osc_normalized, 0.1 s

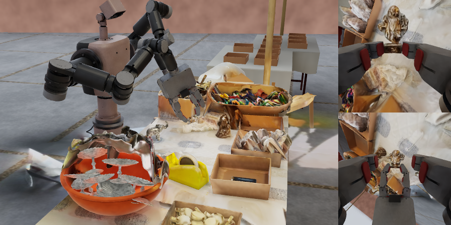R 437 51 200, 16 51 -84, -76 -49 -44, 106. L 415 146 122, 54 -10 -83, -77 -46 -45, 46. Camera 951 -1677 846, -32 88 -34, 94 34 0

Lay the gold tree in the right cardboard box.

[0.001, -0.001, -0.014, 0.000, 0.000, 0.000, -1.00, 0.000, 0.000, 0.000, 0.000, 0.000, 0.000, 0.15]
